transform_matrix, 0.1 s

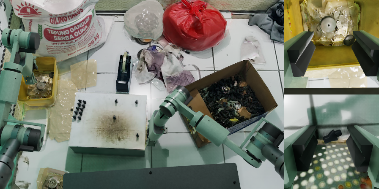R 395 -18 15, 2 16 -99, -99 12 0, 35. L 646 444 162, 12 6 -99, 99 -3 11, 45. Camera 13 37 1355, 40 -2 -92, -6 -100 0
right matrix: -0.115 -0.993 0.017 0.395 -0.981 0.116 0.158 -0.018 -0.159 0.002 -0.987 0.015; gripper: 0.035
left matrix: 0.026 0.993 0.116 0.646 0.998 -0.033 0.062 0.444 0.065 0.114 -0.991 0.162; gripper: 0.045

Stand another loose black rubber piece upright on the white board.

right matrix: -0.111 -0.994 0.024 0.395 -0.981 0.113 0.157 -0.019 -0.159 -0.006 -0.987 0.014; gripper: 0.031
left matrix: 0.025 0.993 0.116 0.647 0.998 -0.032 0.062 0.444 0.066 0.114 -0.991 0.162; gripper: 0.046
